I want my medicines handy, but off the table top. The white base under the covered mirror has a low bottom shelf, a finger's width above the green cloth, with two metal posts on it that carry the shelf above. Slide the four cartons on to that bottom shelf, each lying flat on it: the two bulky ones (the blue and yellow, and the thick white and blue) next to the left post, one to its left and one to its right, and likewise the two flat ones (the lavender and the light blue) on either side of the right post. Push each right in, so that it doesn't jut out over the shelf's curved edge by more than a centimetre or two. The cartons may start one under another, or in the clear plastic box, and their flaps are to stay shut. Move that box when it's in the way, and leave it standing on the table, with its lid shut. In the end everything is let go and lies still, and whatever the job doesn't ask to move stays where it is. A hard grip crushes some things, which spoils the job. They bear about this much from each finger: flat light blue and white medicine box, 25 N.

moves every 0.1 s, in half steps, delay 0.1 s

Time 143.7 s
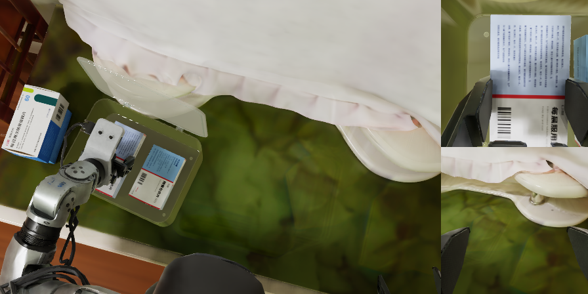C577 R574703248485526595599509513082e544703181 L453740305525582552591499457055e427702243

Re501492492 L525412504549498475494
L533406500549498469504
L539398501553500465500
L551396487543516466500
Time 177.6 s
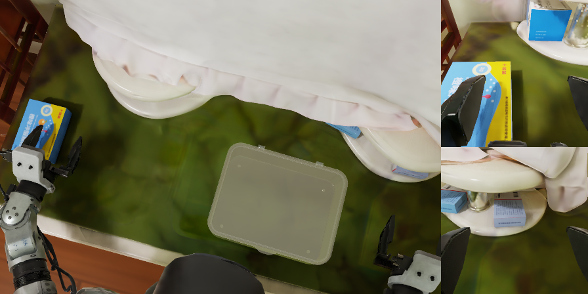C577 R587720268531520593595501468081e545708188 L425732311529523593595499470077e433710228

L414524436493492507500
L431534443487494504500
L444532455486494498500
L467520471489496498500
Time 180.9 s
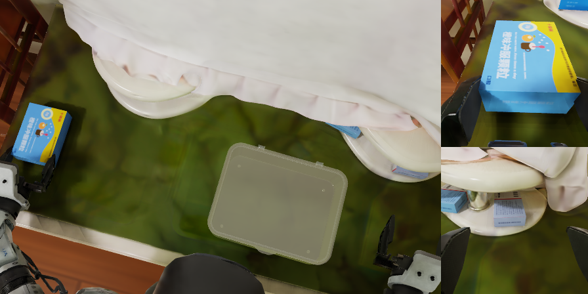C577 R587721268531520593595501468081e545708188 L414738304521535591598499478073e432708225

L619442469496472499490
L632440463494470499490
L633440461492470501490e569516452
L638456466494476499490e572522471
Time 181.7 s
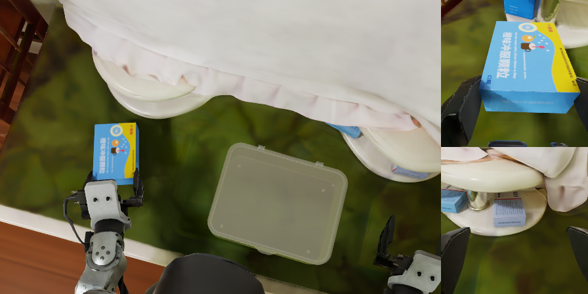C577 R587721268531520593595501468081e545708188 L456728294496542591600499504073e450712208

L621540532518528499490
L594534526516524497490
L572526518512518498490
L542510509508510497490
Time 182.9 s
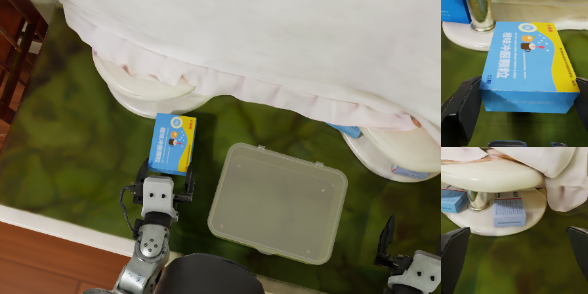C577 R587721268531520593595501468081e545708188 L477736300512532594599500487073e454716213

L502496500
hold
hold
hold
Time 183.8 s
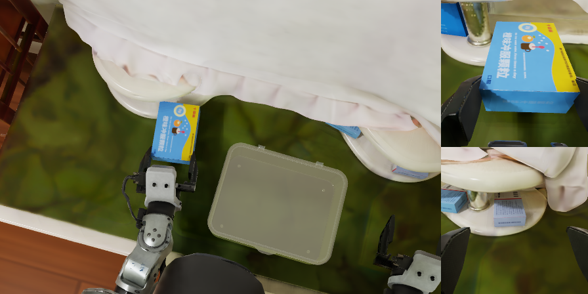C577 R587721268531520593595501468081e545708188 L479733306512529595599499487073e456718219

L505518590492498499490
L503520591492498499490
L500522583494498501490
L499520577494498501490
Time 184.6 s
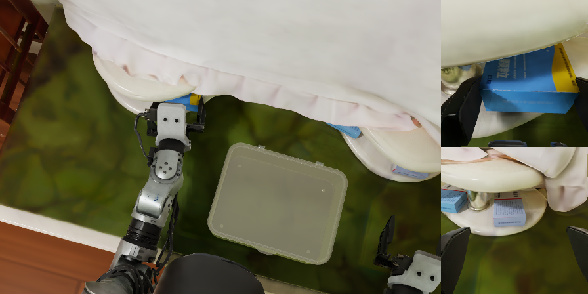C577 R587721268531520593595501468081e545708188 L482737333511532594599499489073e463719245

L499502529500500498514
L496502515500500498509
L497498507500500498506
L497496507
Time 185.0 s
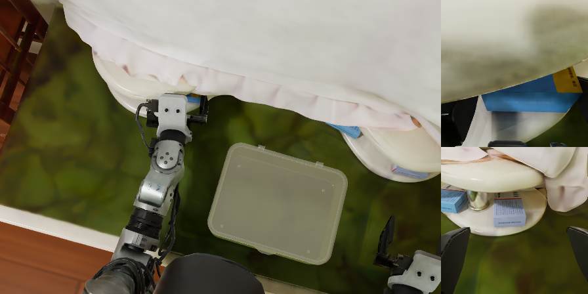C577 R587721268531520593595501468081e545708188 L483737337512532594599499488080e463718249

L494494491
L494494477
L494490463
L499486458
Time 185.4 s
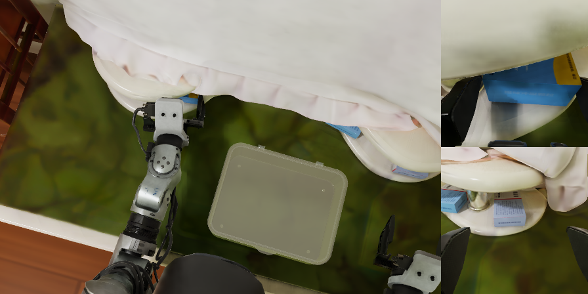C577 R587721268531520593595501468081e545708188 L481738334511533594599499489080e462719246

L500480439
L499476423
L498474431
L501472447e503500447
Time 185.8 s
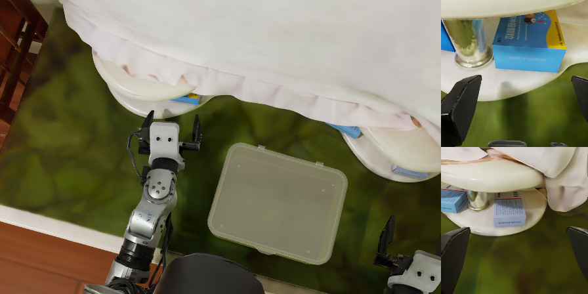C577 R587721268531520593595501468081e545708188 L479737322511533594599498489080e460721235

L503480473e507500472
L502490489
L500496500
hold
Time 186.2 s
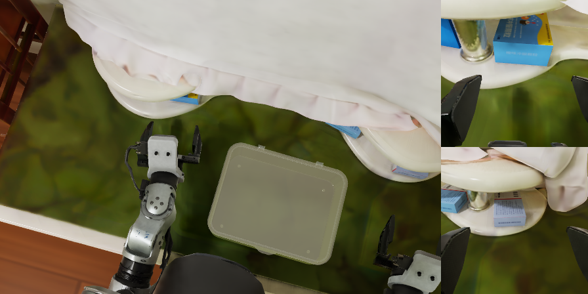C577 R587721268531520593595501468081e545708188 L480734317512532594599497489080e460721229

hold
hold
hold
hold
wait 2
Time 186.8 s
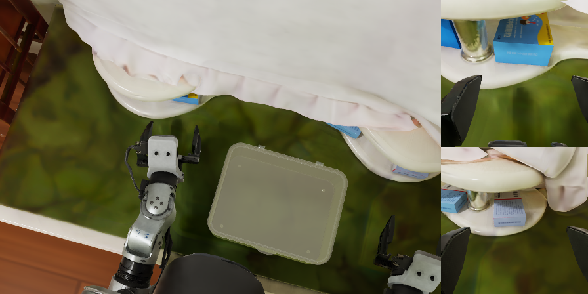C577 R587721268531520593595501468081e545708188 L479734317512532594599498489080e460721229

hold
hold
hold
hold
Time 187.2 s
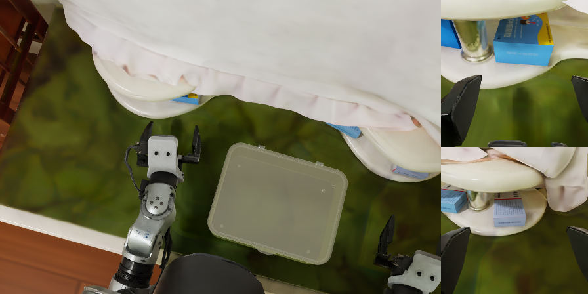C577 R587721268531520593595501468081e545708188 L479734317512532594599498489080e460721229

hold
hold
hold
hold
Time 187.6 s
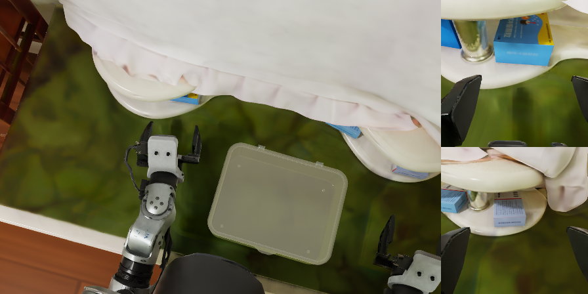C577 R587721268531520593595501468081e545708188 L479734317512532594599498489080e460721229

done
